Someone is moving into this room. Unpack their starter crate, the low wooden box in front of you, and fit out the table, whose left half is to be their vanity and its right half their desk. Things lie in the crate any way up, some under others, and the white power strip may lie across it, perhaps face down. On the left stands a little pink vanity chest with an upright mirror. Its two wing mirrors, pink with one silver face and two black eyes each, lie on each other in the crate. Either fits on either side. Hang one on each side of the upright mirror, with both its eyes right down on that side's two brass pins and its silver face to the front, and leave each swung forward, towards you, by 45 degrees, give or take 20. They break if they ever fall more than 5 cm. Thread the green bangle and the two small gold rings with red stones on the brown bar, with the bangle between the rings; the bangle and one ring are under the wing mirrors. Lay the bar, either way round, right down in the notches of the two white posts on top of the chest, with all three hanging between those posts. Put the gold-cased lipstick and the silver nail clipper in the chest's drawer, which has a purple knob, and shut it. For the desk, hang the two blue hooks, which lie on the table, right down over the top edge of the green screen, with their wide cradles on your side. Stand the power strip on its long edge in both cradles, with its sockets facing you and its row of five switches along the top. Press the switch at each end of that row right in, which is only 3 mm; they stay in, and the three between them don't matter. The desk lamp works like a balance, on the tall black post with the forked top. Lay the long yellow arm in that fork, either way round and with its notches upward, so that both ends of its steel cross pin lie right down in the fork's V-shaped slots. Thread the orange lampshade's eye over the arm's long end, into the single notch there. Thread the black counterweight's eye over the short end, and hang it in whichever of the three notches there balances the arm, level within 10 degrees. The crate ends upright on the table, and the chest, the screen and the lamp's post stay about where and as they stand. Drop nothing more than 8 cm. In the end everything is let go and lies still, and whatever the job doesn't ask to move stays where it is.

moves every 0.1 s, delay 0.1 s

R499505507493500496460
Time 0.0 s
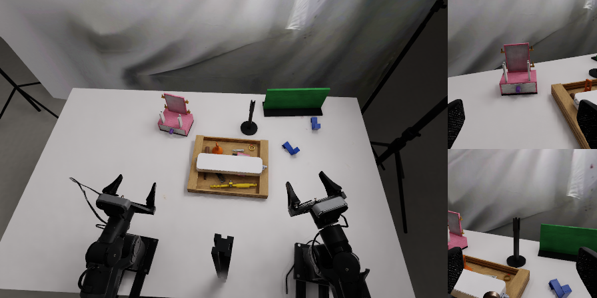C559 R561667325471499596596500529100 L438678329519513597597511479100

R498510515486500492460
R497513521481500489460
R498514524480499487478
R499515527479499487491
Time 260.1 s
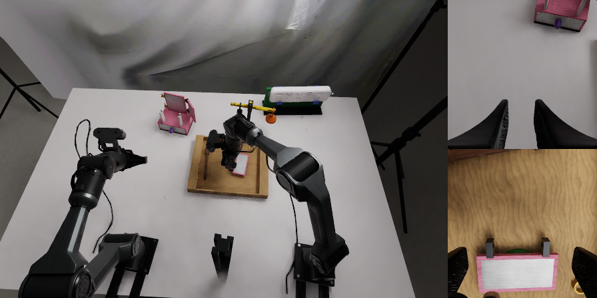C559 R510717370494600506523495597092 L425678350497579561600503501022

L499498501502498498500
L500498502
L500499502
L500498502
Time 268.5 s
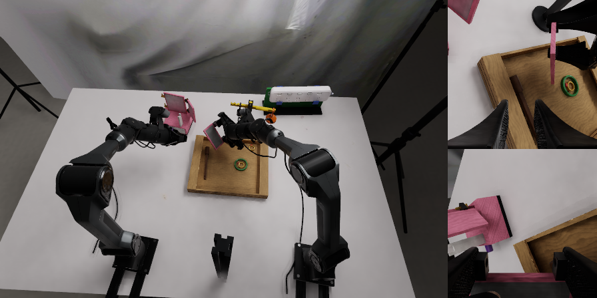C559 R498707395441565548546576454072 L467696379565568534575452454022

R495493502498510506490 L524505503500509491500
R496493501498508505490 L521503501500508492500
R496493501499507504490 L520502500501508493500
R496493501498507504490 L519503500501508493500
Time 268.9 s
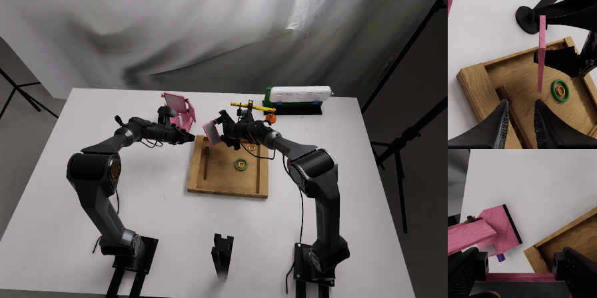C559 R498707397443563553535577447072 L474700382573563528567445449022

R496494500499506504490 L518502499500507493500
R496494500499505504490 L516501498500506494500
R496494500500504503490 L515500498500506494500
R496495499499504503490 L514499497501506495500
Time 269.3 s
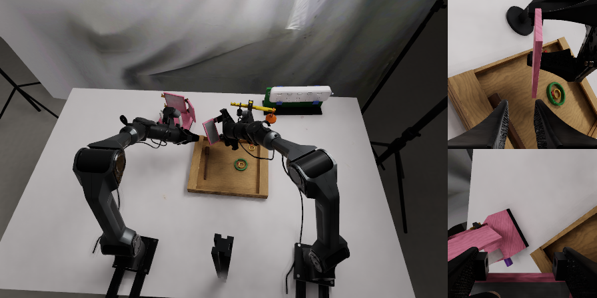C559 R497706398444562556528577443072 L478702383577559525562442446022

R496495499499504502490 L513499497501506495500
R496495499499503502490 L513499497500506495500
R497495498 L511497496500505496500
R497495498 L509496495500504496500
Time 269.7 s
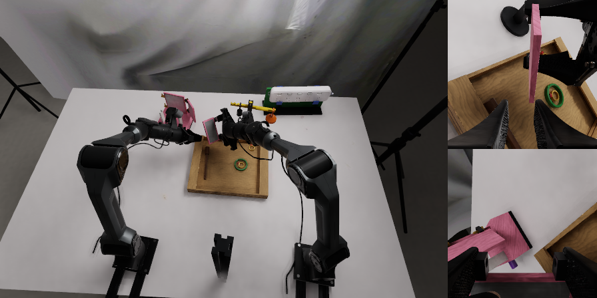C559 R497706398445561557524577440072 L480704384579557523558441444022

R497495498 L507495495500503497500
R497495498 L506495495500503497500
R497495499 L506495494500503497500
R498496499 L506495494500503497500
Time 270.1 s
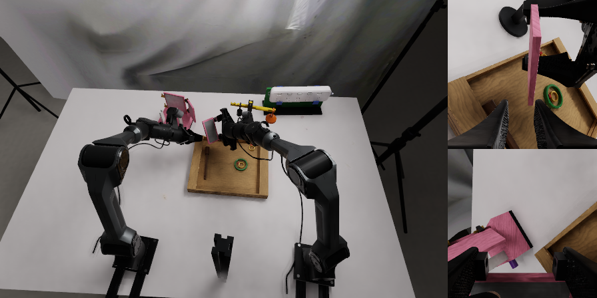C559 R497706398445561557524577440072 L480704384580556522557440444022

R499498499 L505496495500503498500
L503497496
L501499498
hold
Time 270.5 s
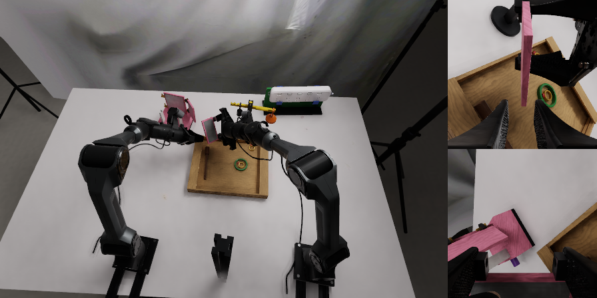C559 R496705398445561557524577441072 L482703383582554520555439443022

hold
hold
L509505502500499501500
L516509504
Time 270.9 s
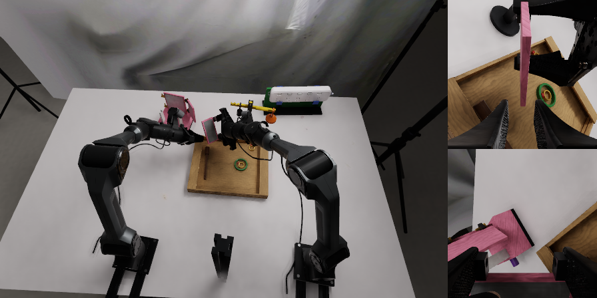C559 R496705398445561557524577441072 L482703383582554520554439443022

L520512506
L517512508
L512510509500497501500
L509508509500497501500
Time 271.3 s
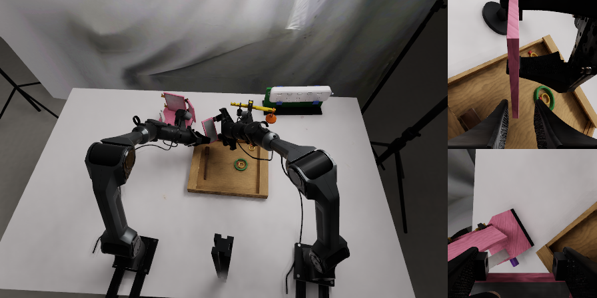C559 R496705398445561557524577441072 L488705383582554519554439442022

L506507508500497501500
L505507507
L505507507
L506508507
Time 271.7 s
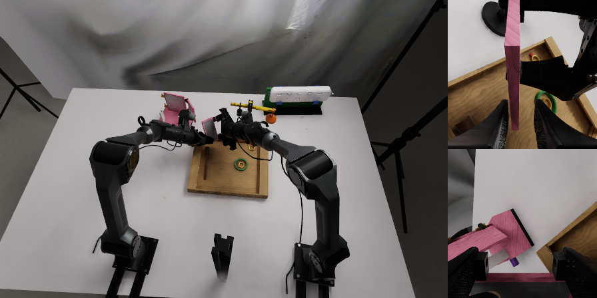C559 R496705398445561557524577441072 L491707384581555519555439443022

L506507507
L503505506
L500504505
L499503505
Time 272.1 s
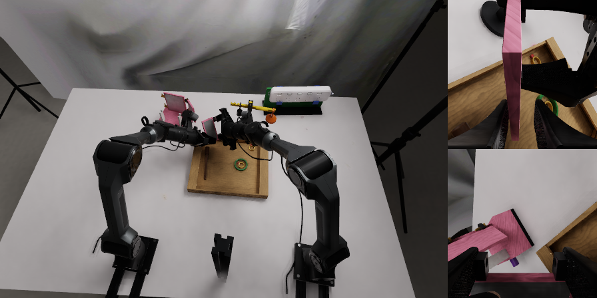C559 R496705398445561557524577441072 L493709384581555519555439443022

L499503505
L498502504
L498502504
L499502503
L499501502
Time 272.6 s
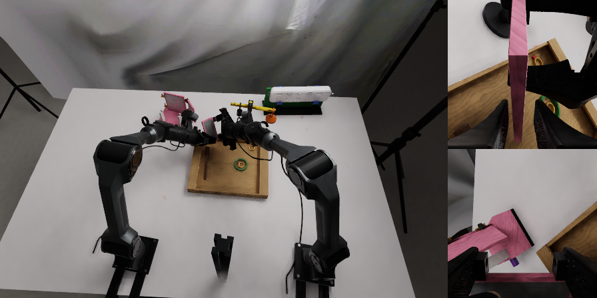C559 R496705398445561557524577441072 L493709385581555520556439444022

hold
hold
L500500500500500500478
L500500500500500500478
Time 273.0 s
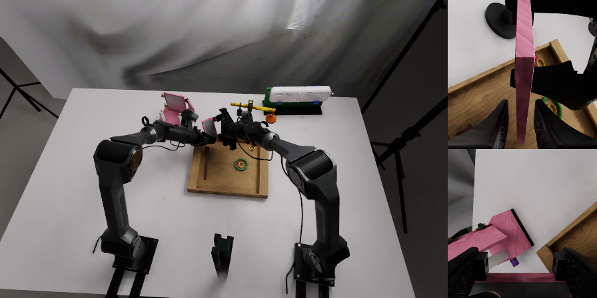C559 R496705398445561557524577441072 L493709385581555521556439444015

L500500500500500500492
L500500500500500500495
L500500500500500500495
L500500500500500500495
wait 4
R500500500500500500514
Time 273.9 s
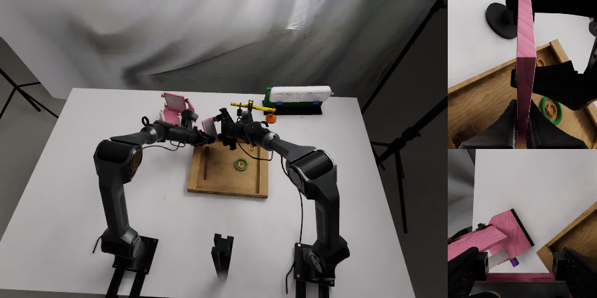C559 R496705398445561557524577441072 L493709385581555521556439444006

R500500501500500500514
R500500500500500500512
hold
hold
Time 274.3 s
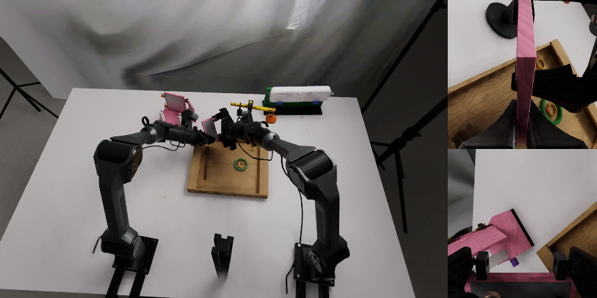C559 R496705398445561557524577441085 L493709385581555521556439444006

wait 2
R503498498
R505495496
R514487488
R521480482
R521481481
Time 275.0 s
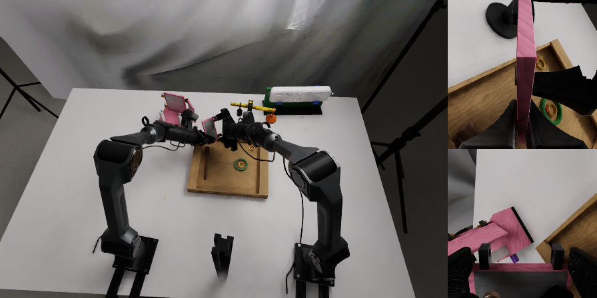C559 R498702395445561557524577441085 L493709385581555521556439444006

R516487489 L487494505503500501496
R511494494 L474488510506499501496
R507498495 L464483513509499502496
R505500496 L471484510507500502496
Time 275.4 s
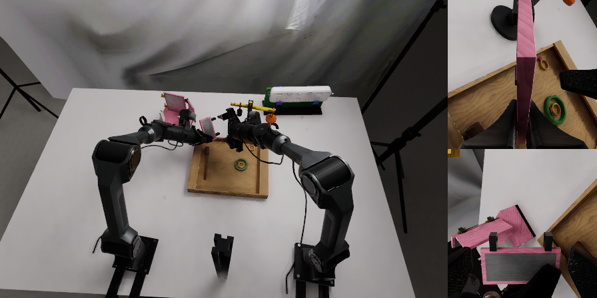C559 R502697391445560559523578442085 L489709387580556523558441443006

R505500496 L471483509507501502496
R506499496 L469482508508502502496
R507498496 L464480509509502502496
R506499497 L472484507507502502496
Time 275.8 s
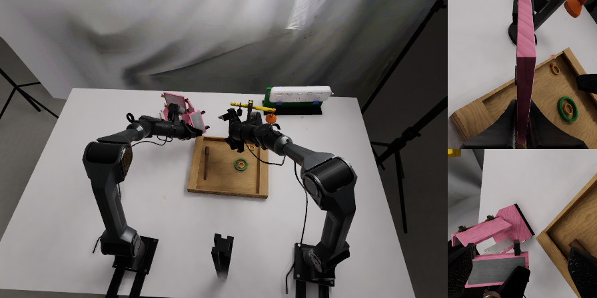C559 R503696390445560558523578442085 L479704392578555529559447439006

R513498493501497496500 L472484507507501502496
R521497488503494492500 L469484507508502503496
R528495484505492489500 L463481509509502503496
R531495484505491488500 L458481511510501504496
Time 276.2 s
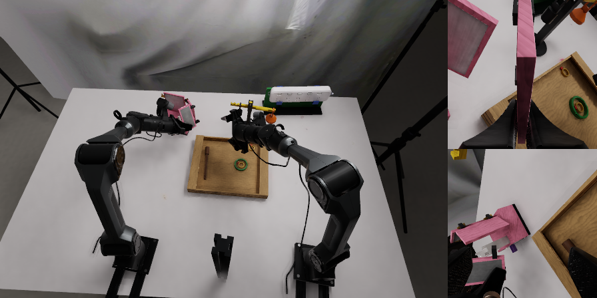C559 R507694387446561558529578445085 L469700396577554533560453436006

R533497484505491487500 L457481512510500504496
R534499484505490487500 L458482511510501504496
R523501488503493490500 L472487506507501503496
R524501488503493490500 L472491507507501503496
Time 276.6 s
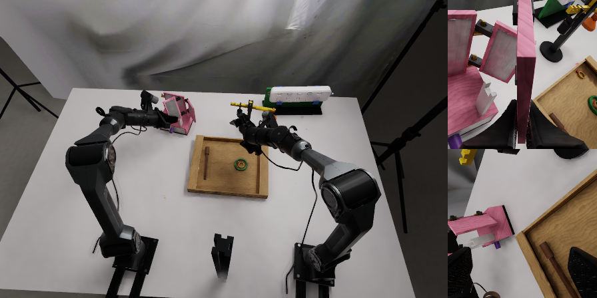C559 R516692382448564556543577452085 L456695401575553540563463432006

R527501486503493489500 L469493509507501504496
R533500484503492487500 L463493512508501504496
R524501489502494490500 L471496508505501503496
R525501489502494490500 L470500509505501503496
